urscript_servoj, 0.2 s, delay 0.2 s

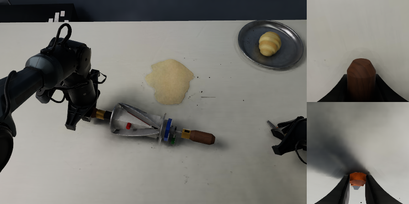R joints -7 106 -36 83 24 55, 331 -307 15, 46 27 -84, -52 85 -1, 17. L joints -9 122 -86 0 61 -92, 381 187 33, -4 4 -100, 97 -26 -5, 27. Camera 66 22 640, 49 -1 -87, -1 -100 0
servoj([-0.1210, 1.8565, -0.6285, 1.4404, 0.4197, 0.9572]) # right
rq_move(211) # right
servoj([-0.1550, 2.1330, -1.4933, 0.0048, 1.0680, -1.6054]) # left
rq_move(186) # left

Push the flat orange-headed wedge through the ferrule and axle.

servoj([-0.0998, 1.7387, -0.6687, 1.0869, 0.4599, 1.2901]) # right
rq_move(255) # right
rq_move(255) # left
